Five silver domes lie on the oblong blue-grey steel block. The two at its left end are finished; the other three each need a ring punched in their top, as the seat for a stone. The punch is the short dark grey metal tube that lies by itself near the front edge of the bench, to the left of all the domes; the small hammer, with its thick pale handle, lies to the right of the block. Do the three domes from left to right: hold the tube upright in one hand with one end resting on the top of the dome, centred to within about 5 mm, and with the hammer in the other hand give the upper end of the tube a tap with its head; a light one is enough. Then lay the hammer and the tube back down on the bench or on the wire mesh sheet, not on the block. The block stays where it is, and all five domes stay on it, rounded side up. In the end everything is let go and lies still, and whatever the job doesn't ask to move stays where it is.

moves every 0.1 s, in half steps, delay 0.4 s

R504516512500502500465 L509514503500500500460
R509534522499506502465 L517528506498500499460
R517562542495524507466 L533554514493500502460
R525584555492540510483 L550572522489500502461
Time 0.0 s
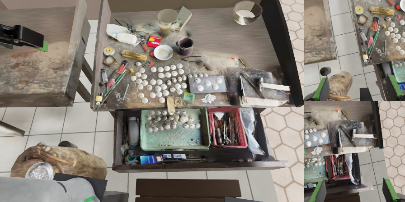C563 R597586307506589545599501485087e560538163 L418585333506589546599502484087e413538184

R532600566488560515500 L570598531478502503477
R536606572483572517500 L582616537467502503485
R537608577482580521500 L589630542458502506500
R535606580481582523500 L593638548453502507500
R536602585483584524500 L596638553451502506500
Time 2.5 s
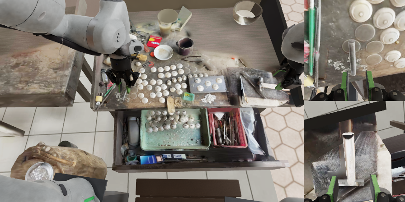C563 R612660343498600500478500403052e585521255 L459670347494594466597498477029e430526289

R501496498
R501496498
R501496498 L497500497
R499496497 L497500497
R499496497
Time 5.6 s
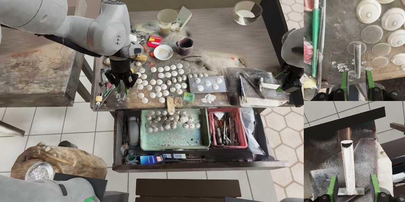C563 R614665342500600499476499403052e587522257 L457673346491593465597501477029e430528290

R506534519 L502524505
R506532519 L504524506
R505530521 L504522506
R505528521 L504522506
R505528521 L504522508
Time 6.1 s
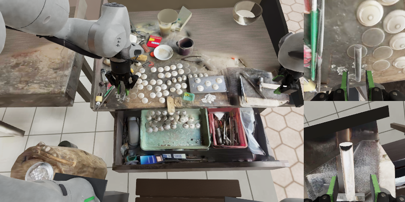C563 R614668342500600499477499403052e588524259 L457675346491593465597501477029e431528291

R505526521 L502522507
R505526521 L502522507
R505524521 L504520508
R505524521 L504518508
R505522521 L504516508
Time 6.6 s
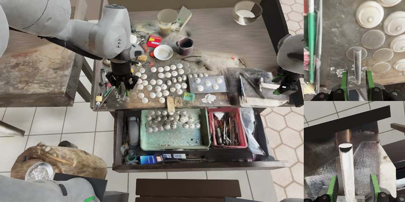C563 R614669341500600499477499403052e588524260 L457676346491593465597500477029e431529292

R505522521 L504516508
R506522519 L502514505
R505516515 L501510503
R503510510 L502504501
R502502505 L500504500
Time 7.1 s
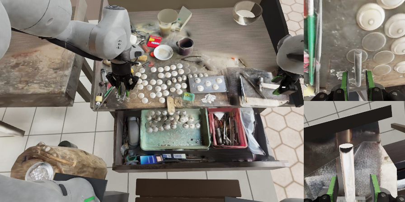C563 R614670342500600500477500403052e588525261 L457677347491594466597500477029e431529292

R500496500 L500504500
R499492497 L500504500
R499494496 L500504500
R498494495 L500504500
R498494495 L500504500
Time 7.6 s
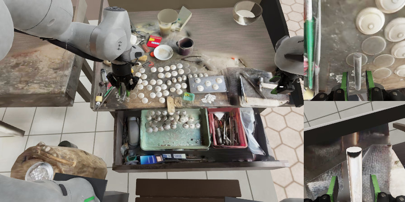C563 R615673344499600500477500403052e590527264 L457678347492594466597500477029e431530293

R498494495 L500504500
R498494495 L500504500
R498494495 L500504500
R499494496 L500504500
R500494494 L500504500
R500494494 L500504500
R498496493 L500504500
R498498493 L500504500
R498500493 L500504500
R498500495 L500504500
L500504500
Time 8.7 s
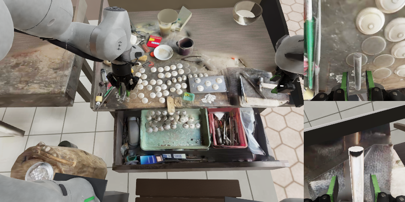C563 R615672345499600501477500403052e590527264 L457678347492594466597500477029e431530293

L500504500
L500504500
L500504500
R500500500500498500460 L500504500500502500470
R500500500500498500460 L500504500500502500470
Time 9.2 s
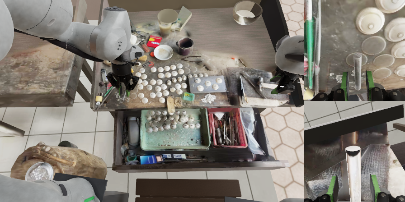C563 R615672344499600500477500403052e590526263 L457678347492594466597500477029e431530293

R500500500500498500460 L500504500500502500472
R500500500500500500466 L496504501500500500489
R502500501500500500481 L496504501500500500490
R502500501500500500481 L496504501500500500490
R502500501500500500481 L496504501500500500490
L496504501
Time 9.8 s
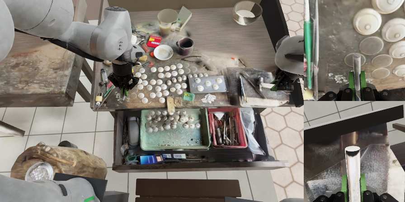C563 R615672344499600500478500402019e590526263 L458678347491594467597500476010e431530293

L496504501
L496504501
L496504501
L496504501
L496504501
L496504501
L496504501
L496504501
L496504501
L496504501
L496504501
R499480502 L496484501
R499462502 L496464501
R499424502 L497426501503506492490
R499394504 L498388499507510487490
R494360506516492508490 L508358496514524471490
R487340508531482515490 L517344487522534457490
R475344506545472522490 L535356474527540446490
R470360496553466525490 L547374470533544442490
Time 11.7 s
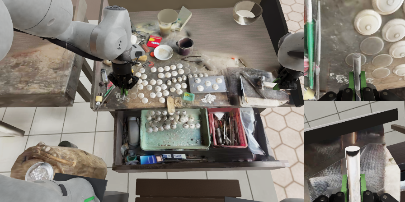C563 R616666343500600499479499402019e587523258 L457675349492595468596499473010e430527289

R451382494556464526490 L566406470535544442490
R437398497559462525490 L580432471537546443490
R418418505559462525490 L593460476536546445490
R407432510561462526490 L598476479534546444490
R397452517560462528490 L599488484534546444490
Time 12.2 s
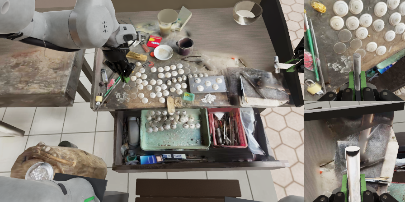C563 R612638347483595524495524403019e578515242 L465653351517597483582476448010e427518274

R390468518560464528490 L601490489535546442490
R386484522560464529490 L606496493535546442490
R386494523558464529490 L609502498535546442490
R389504527558464529490 L615504498533548442490
R391512532558464529490 L621500505532548439490
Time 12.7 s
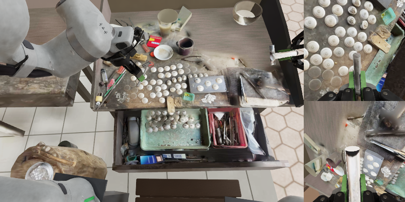C563 R593625349455574551512561422019e572513232 L483650348550587493550465421010e427516268

R394522537557464531490 L625496512533548437490
R397528540557464531490 L626494517531546435490
R399530545556466533490 L627496519532546433490
R402530550555466532490 L628496522530544432490
R402530555547472529490 L632500523526536439490
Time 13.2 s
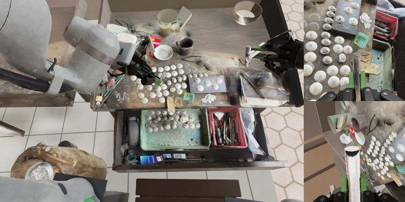C563 R571621351431544558516587453019e574514235 L499652345571570491514473405010e428520276

R401532558538476524490 L637502525520528448490
R413530554524486517490 L623498524513514462490
R426524548513492511490 L607492523507506473490
R455516537504498506490 L576480518504500482490
R479510529 L549472517503498486490
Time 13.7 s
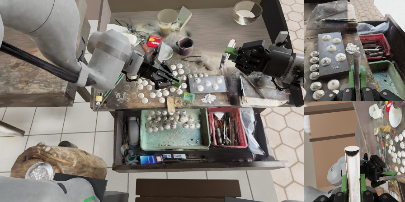C563 R548623353411507546504600494019e584520254 L520657344586544475476494403010e431532295

R498508525499506504490 L532466518504496489490
R503510522499506504490 L524466515503496491490
R503510522499506504490 L523468514501496490490
R503512520499506504490 L521468512501496490490
R502512518497504503490 L518472509501496492490
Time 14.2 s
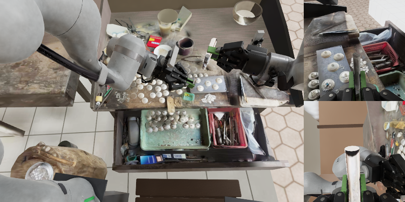C563 R539625357409501541501600501019e586525263 L531661345588539472471497404010e434540304

R500514513 L511478504500498494490
R499512510 L504484501
R498508506 L497490501
R499502504 L496492501
L496496499
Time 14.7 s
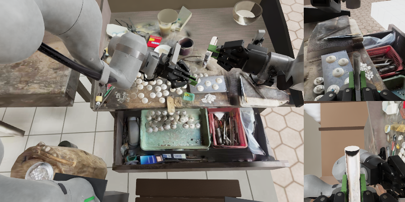C563 R539625358410500543500600500019e586526264 L534658347590536474473499404010e434540303

R503496499 L497496497
R503496499 L499498496
R501496496 L499500496
R501496496 L499500496
R501496496 L497500497
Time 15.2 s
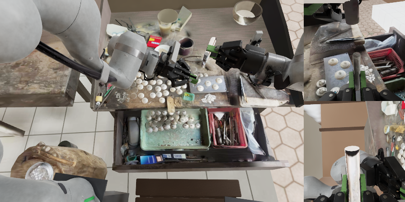C563 R539626360410500543499600500019e587527266 L534657347590535475473499404010e433540304

R501496496 L497500497
R501496496 L497500497
R501496496 L497500497
R501496496 L497500497
R499496496 L497500497
R499496496 L497500497
R499496496
R499498496
R499498496
R498500495
R498500495
R499502496
hold
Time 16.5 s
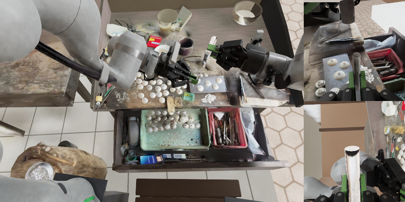C563 R539626360410500543500600500019e587527265 L534656347590535474473499404010e433540303

hold
hold
hold
R525502513 L527502514
R553506525 L555504526501500498490
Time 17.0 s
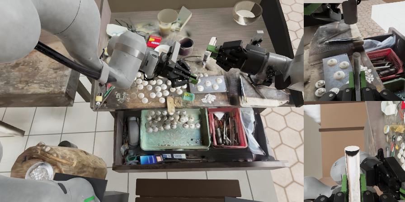C563 R539626359410500543500600499019e587526265 L533656347590535474473499404010e433540303

R560508528 L565504531
R568516535 L577510540
R562524535 L580520545497498497490
R554530534503496503490 L575526546495496496490
R538532526502494505490 L560530540495496496490
R521534518502494505490 L541538534494496498490
R509536512502492505490 L529544527494496498490
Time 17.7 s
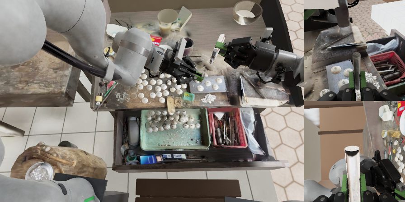C563 R548625362411502545501600499019e588527264 L540654349590535474471502404010e435540303

R503534510502492505490 L522542522494496500490
R502532507503492503490 L521540520496496501490
R502530507503494503490 L519534519
R502530507504494501490 L519532519
R502530507506494502490 L519530517
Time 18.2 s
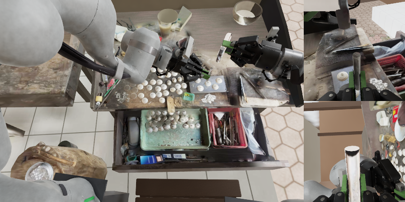C563 R553628365411502546501600498019e591529267 L546656352591533474471502404010e438545306

R502530507506494502490 L519528517
R504530508506494502490 L520530516
R502532507506494502490 L520530516
R502530507506494502490 L520530516
R502530507506494500490 L521530518
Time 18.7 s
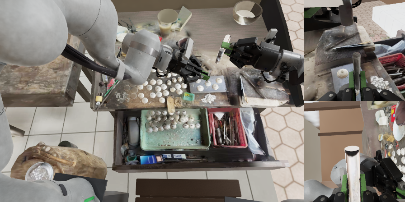C563 R553630365411502546501600498019e592530268 L546659352591533474472500404010e439547308

R502528507506494500490 L521530518
R502526505506494500490 L521530518
R502526505506494500490 L520532516
R502526505506494500490 L518532515
R502526505508494501490 L517530517e500536523
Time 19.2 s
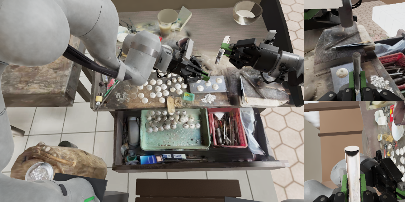C563 R553631365411502546500600497019e593531269 L546660352591533474472500404010e439548308

R502526505508494501490 L517528517e500534523
R502524505506494502490 L517526517
R501520504 L518522515
R497514503 L516520514
R496504501 L515518512
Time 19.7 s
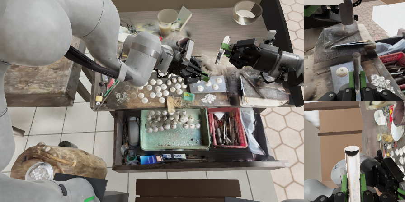C563 R554632365411501545501600499019e593532270 L547661352590534474473500404010e439549309

R494498498 L507516509
R495492496 L502510505
R497492497 L497508501
R499492496 L496508499
R501492496 L495508496
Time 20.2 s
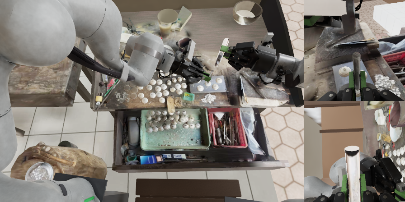C563 R554635366410499543499600500019e595536274 L549663354591533475473500404010e439551310

R501492496 L495508496
R501492496 L495508496
R499494496 L495508496
R499496496 L495508496
R498500493 L496508494
